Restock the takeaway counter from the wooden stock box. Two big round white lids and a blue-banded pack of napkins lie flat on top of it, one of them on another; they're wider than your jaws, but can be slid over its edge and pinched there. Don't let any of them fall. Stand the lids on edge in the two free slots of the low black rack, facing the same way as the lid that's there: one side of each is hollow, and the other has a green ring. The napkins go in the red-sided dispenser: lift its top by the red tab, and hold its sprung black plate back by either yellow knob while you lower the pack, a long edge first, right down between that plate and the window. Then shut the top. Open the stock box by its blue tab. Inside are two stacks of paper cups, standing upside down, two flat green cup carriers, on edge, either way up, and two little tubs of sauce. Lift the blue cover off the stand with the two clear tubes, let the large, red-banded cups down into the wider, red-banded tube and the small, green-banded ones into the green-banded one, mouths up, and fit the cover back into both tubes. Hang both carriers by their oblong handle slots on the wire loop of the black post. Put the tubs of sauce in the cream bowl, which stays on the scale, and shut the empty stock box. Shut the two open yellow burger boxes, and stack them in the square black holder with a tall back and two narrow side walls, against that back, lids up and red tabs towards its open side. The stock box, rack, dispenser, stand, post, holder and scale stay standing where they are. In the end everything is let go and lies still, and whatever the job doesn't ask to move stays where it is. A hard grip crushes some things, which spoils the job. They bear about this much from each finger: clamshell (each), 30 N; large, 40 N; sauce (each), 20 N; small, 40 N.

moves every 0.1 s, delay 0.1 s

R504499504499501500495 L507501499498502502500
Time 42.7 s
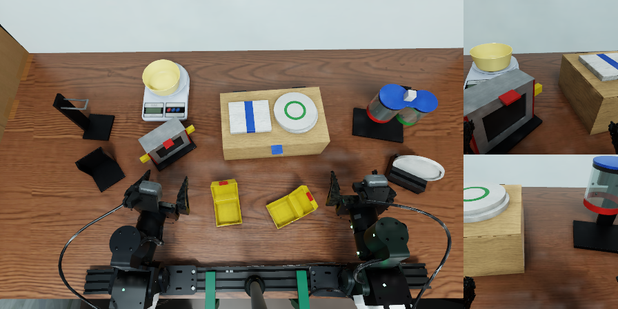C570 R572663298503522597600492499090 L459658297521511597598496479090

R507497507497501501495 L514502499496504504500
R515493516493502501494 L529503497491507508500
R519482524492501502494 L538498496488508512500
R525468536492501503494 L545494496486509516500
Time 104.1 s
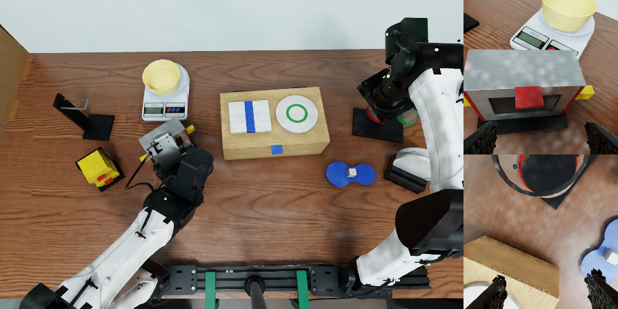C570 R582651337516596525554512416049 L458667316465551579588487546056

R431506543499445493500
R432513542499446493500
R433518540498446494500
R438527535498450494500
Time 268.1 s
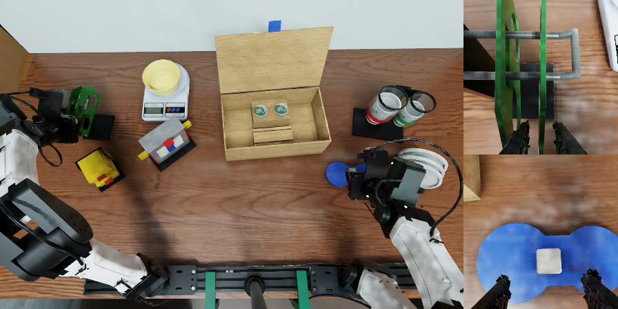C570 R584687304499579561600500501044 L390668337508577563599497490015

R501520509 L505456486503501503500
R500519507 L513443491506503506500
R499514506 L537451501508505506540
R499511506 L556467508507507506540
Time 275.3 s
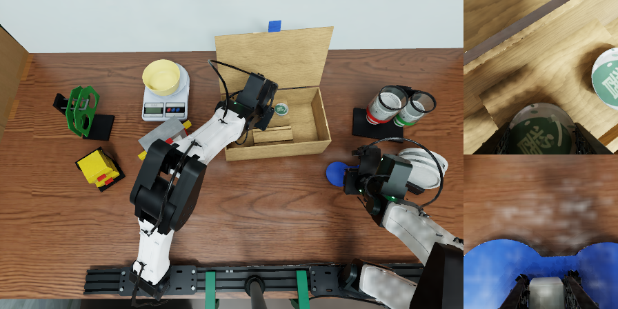C570 R585696309500580560600500499020 L520686354531581550586499449035

hold
hold
R500499500 L500497501
R500498501 L500494501
R500495502 L500484501
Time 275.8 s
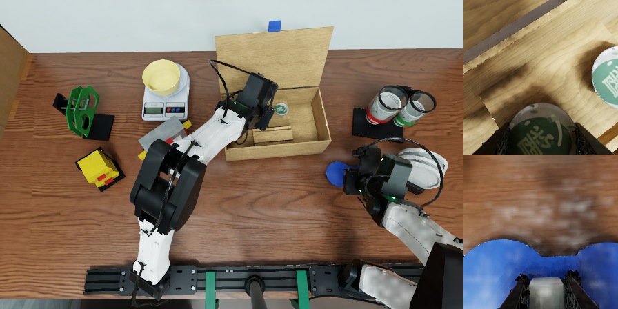C570 R585696309500580560600500499020 L519686353531581550586499448035

R500492504 L501475501
R501486505 L501462502503500498500
R501480505 L501451502504500498500
R503463503 L496438498505499497500
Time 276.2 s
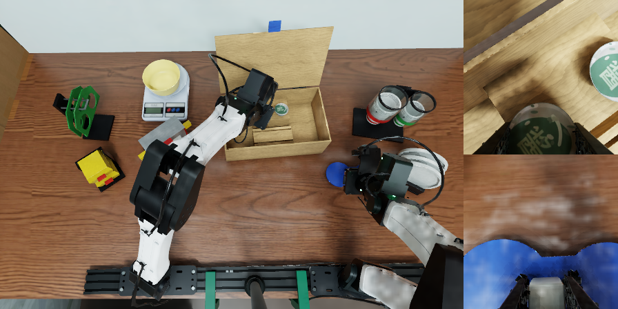C570 R585696308500581558600501499020 L519684352528584546586499448035

R505447503504501499500 L492425497507499496500
R508423503507502498500 L479414494509497495500
R510409502508502498500 L468411492509495495500
R516402506507504497500 L454419494508492496500
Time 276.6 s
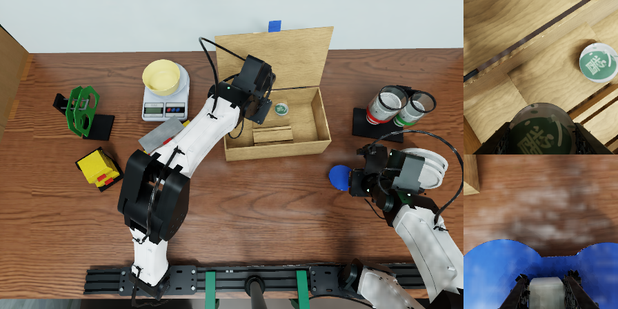C570 R584684303498585552600503499020 L513669349527585546587499450035

R519401512507504497500 L448427498508490496500
R524407524505504497500 L440443507507488497500
R529415530502505498500 L435454513506487498500
R534431541499506498500 L432468522505485498500
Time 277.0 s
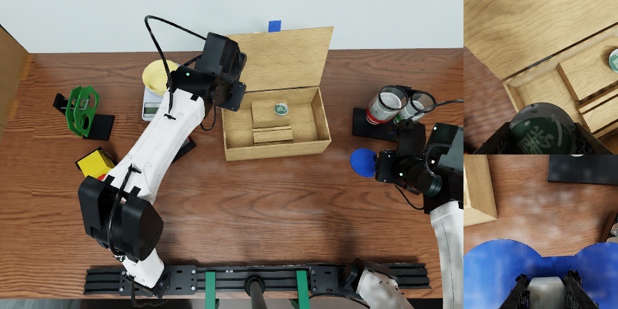C570 R589655306501585552600503493020 L494651350521583551593500462035

R537442546499507498500 L433477526505485498500
R540462554499507498500 L437487531505486498500
R542478558498507498500 L440500535503486499500
R539505557498507499500 L446519540501487499500
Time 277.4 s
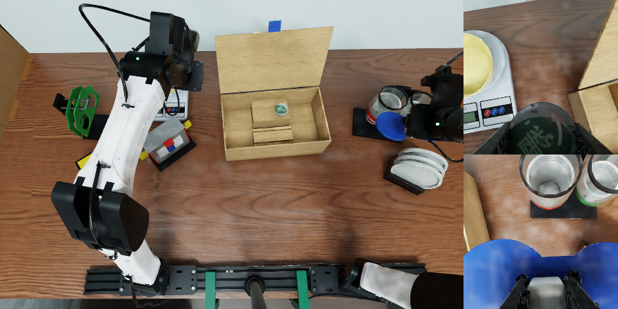C570 R600640323505588548599502487020 L469645359511581558598500482035

R536522555499506499500 L449530544500488499500
R527526543500504499500 L455537546500489499500
R520521535501503499500 L459538548501490499500
R513510523503502499500 L467542547502492499500
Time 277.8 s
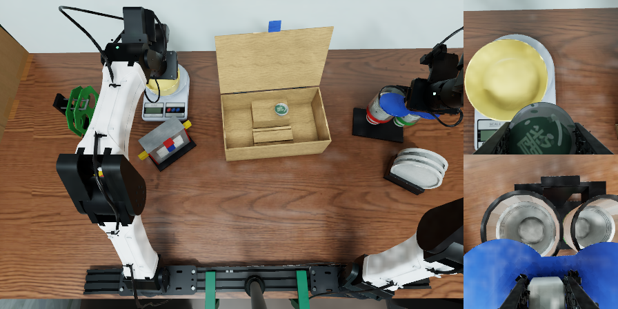C570 R609651340506590543599501484020 L451656374502582558600500496035

R510502518504502498500 L472546547502493500500
R506501511503502499500 L480539537501495500500
R505502508 L486530529502496499500
R505501505 L493512518503497499500
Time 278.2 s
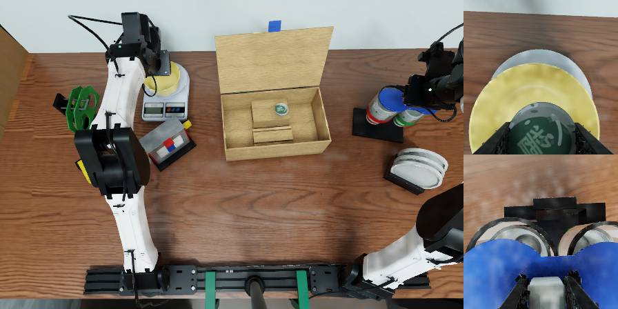C570 R611653345508589545598500482020 L442672387499582557600500502035

R504501503 L497498511504498499500
R504501502 L500493507503498499500
R504501502 L501494506503499499500
R504501502 L501497505
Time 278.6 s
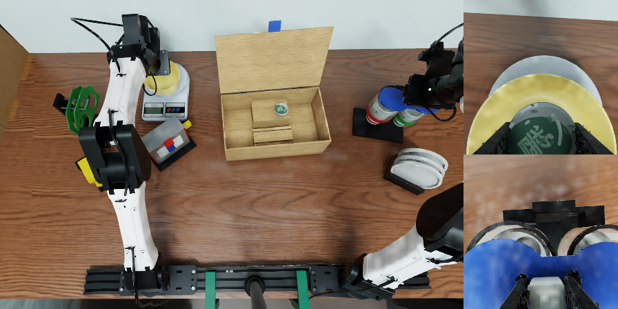C570 R611653345508589546598500482020 L440674390498581558600500503035

R503501502 L501501503
R502501502 L500501502
R502500502 L500501502
R502500502 L500502501
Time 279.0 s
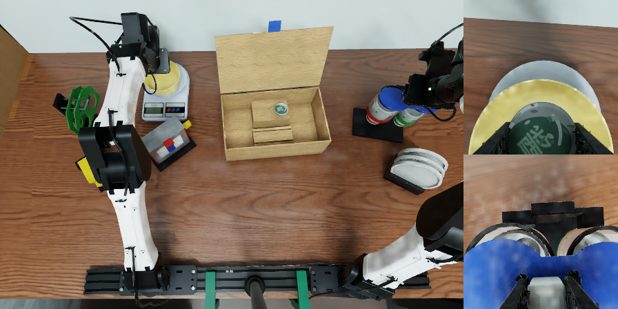C570 R612654346508588546598500482020 L440673390498580559600499504035

L500502500
L500502500
hold
hold
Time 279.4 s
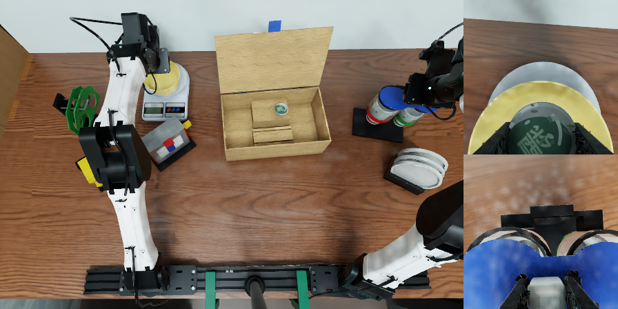C570 R612654346509588546598500481020 L440673391498580560600499505035

L500502499
L500502499
R500500500 L500506499
R501500501 L500510499498500501500
R502501502 L501519498496500500500
R502502504 L501526498495500500500
R502501503 L501521498496500500500
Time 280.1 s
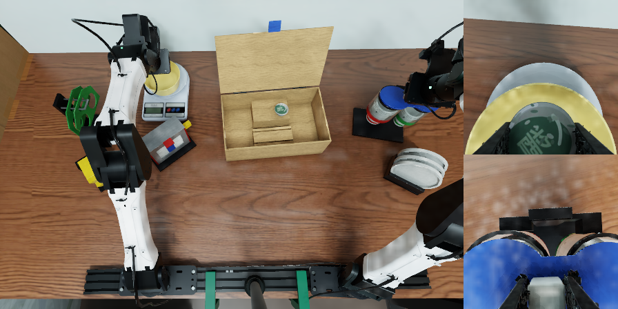C570 R613654347509588546598500481020 L440675391498581559600499505035

R502501502 L501518498497500500500
R502500502502500500500 L501514499498500500500
R503501502503500500500 L501516498497500500500
R503502502505500499500 L501519497496500500500
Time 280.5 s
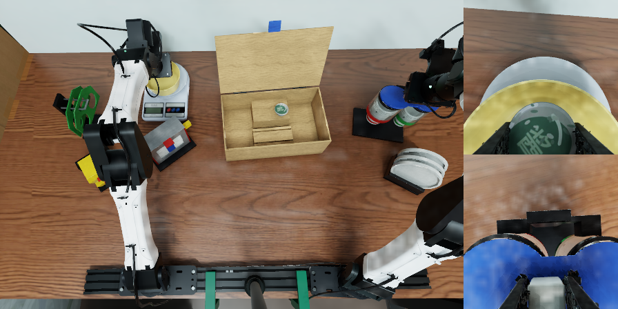C570 R613654347509589546598500481020 L440680391498582558600499505035

R502502501506500499500 L501517497496500500500
R502503498506501498500 L501514498
R500502493504501499500 L501508498
R501503493505501498500 L501507499
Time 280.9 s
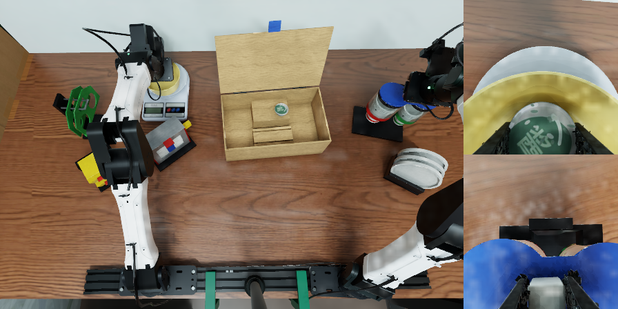C570 R613655349509585552598501481020 L440685391498584555600499505035

R501504493507501498500 L501508498498500500500
R501504493507500498500 L502509497
R501504492505500499500 L501509497
R501503492 L501505497
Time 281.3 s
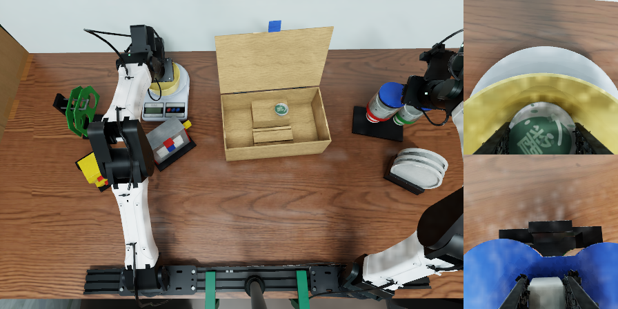C570 R613655350511581558598500481020 L440687391498584555600499505035

R500503492 L502501498
R500503492 L501500498
R501503492 L501500498
R501503492 L501499498499500500514
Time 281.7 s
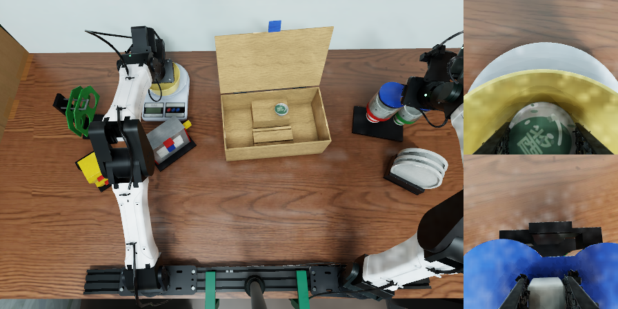C570 R613655350511579560598501481020 L440688391498584554600499505035

R501503493 L501499499500500500512
R500503493 L501498500500500500506
R500503494
R501503494 L500498501
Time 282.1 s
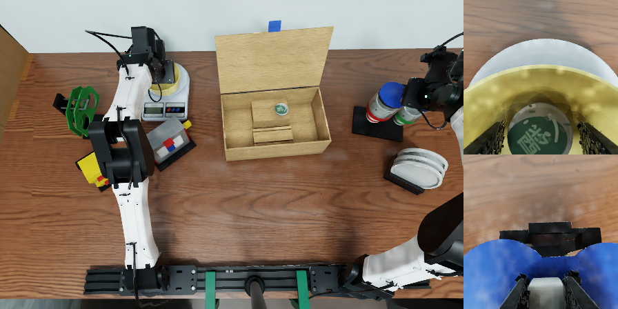C570 R613655349511578561598501481020 L440688390498585553600499505047

R500503496 L500498501
R501502496 L500498501
R501502497
R501502498
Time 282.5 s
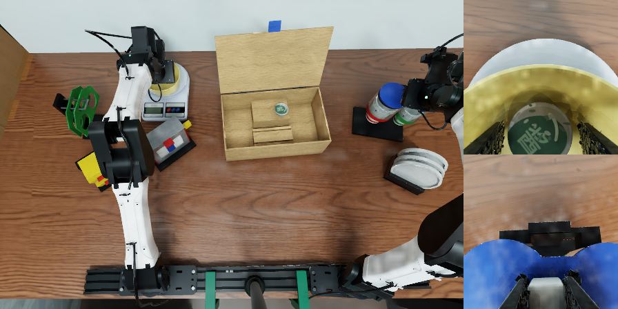C570 R613655349511578561598501482020 L440688390498585553600499505047

R501502498
R501502498
R501502498
R501502498
R501502499
R501502499
R501501499
R501501499
R501501499
R501502500
R501501500
R501501499499501499516 L500495501501500501500
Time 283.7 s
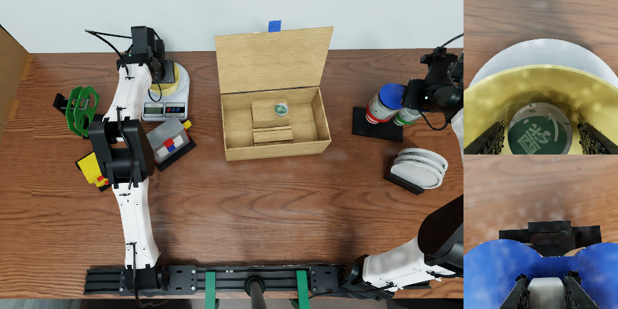C570 R613655348510579561598501482020 L440688390498585553600499505047

R502501500499501499516 L500492501
R502498504502501499509 L500484502503500501500
R500499505 L499477502504500500500
R500499505 L500467501506500500500
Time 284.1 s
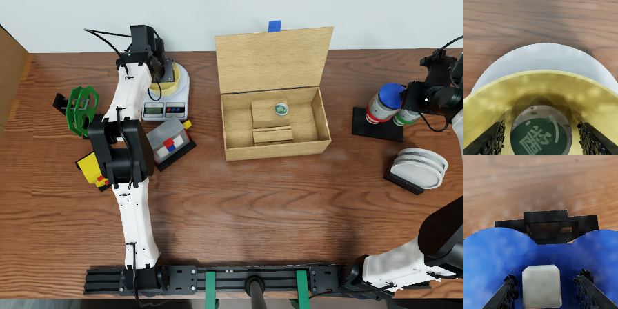C570 R613656347511580559598500481035 L440687391498584554600499505047

R500499504 L501454501508500501500
R499494503 L508439493509502501508
R499489501 L515425484510503500508
R499477499 L527417468509506500500
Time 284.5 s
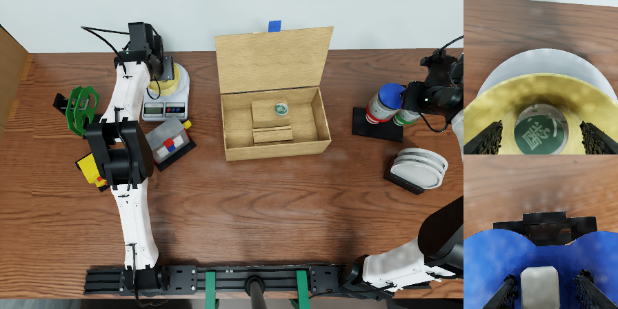C570 R614656347512580559598500480035 L440681390498583556600499505053

R498464497 L538419457507508500500
R498459500503499499500 L551432451505511500500
R498454506507498498500 L558444448503513500500
R497457510509497498500 L564460448501515500500
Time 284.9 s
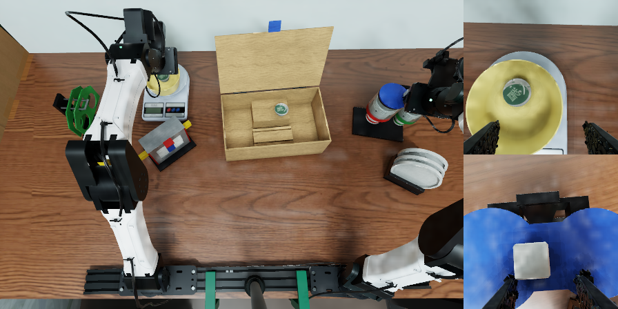C570 R614654343512584552598500478035 L451658379502578562600499498055

R496464511509497499500 L568469448501517499500
R496467511509497499500 L572479451501518499500
R496469511509497499500 L574485453501519499500
R496470510509497499500 L577492457501519500500
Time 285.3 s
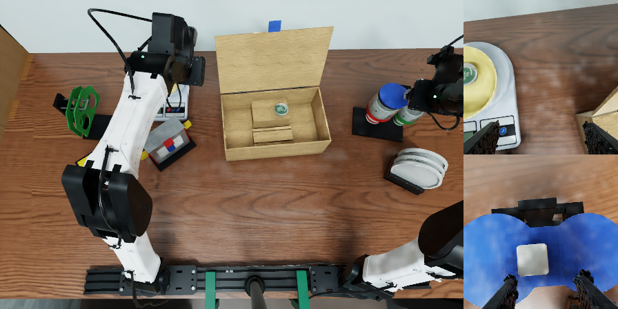C570 R614652343512584553598500478035 L474650365513578561598499481055

R496471510509497499500 L577496461502519499500
R496475508508498499500 L577503467503519499500
R495480505506498500500 L575509471502518499500
R495485504505498500500 L572519478502516499500
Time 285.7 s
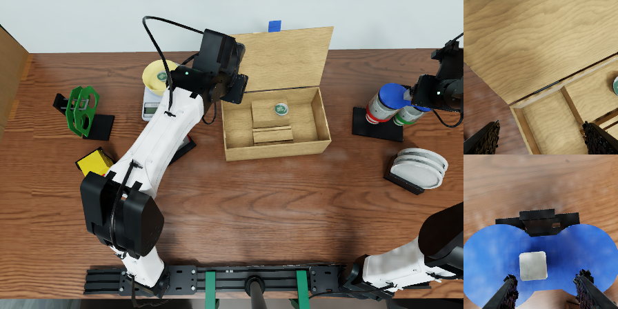C570 R614648344513582556598499478035 L501651354526577558592499460055

R496489503504498500500 L570532485501515500500
R497496502 L563556494497512501500
R498500501 L557571501495510503500
R499502500 L543559504496507502500
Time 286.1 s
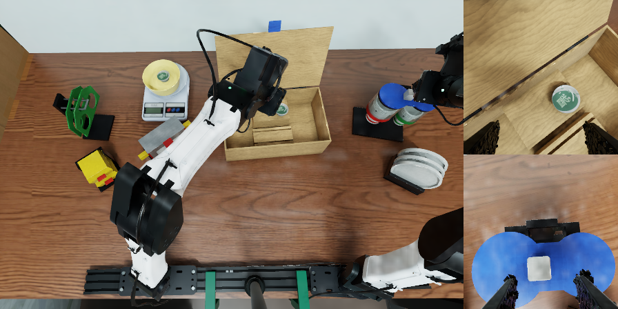C570 R614644345512579560598500480035 L525659352537575556584499445055

R500502500 L534538504499505501500
R500502500 L521511503502503499500
R500502500 L512497502503502498500
R500502500 L506495500
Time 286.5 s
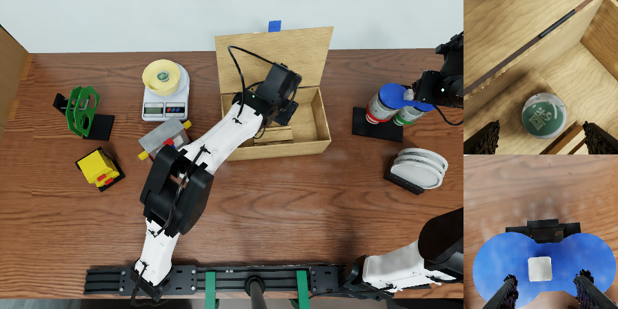C570 R614644345512579560598500480035 L534674353538577551581499442055

R500502499 L504497499
R500502499 L504497499
R500502499 L504497499
R500502499 L504498499
R500502499 L504498499
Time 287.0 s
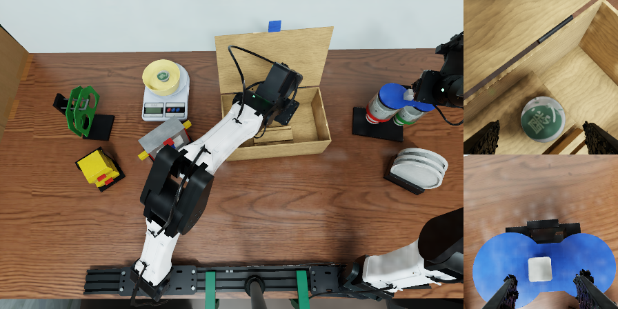C570 R614644345512579560598500480035 L534673353538576552581499441055

R500502499 L502498499
R500502499 L501498499
R500502499
R500502499
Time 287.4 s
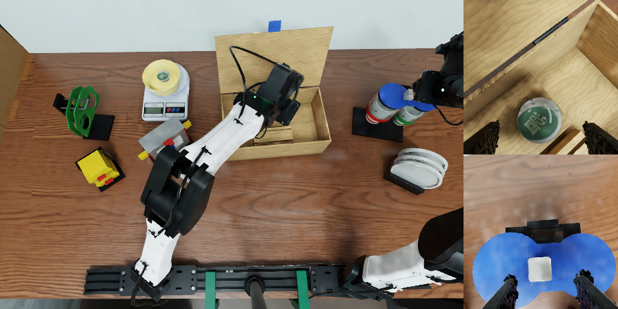C570 R614644345512579560598500480035 L535673353539576552581499441055

R500502499
R500502499 L500502501
R500502499 L499505502499500500500
R501502499 L499513504498500501500
L499520506497499502500
L499527506496499503500
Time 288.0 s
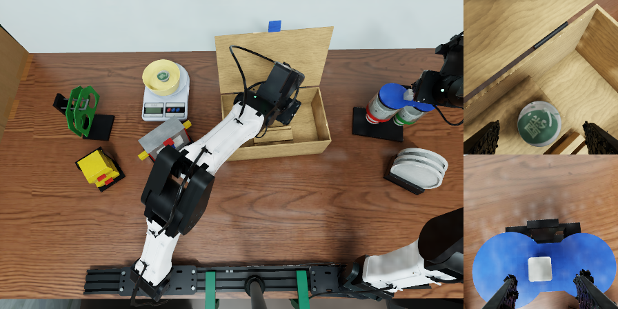C570 R614644345512579560598500480035 L536673354539575553581499441055

L497530505495499503500
L496524503496500503500
L496519502497500502500
L496516502497499502500
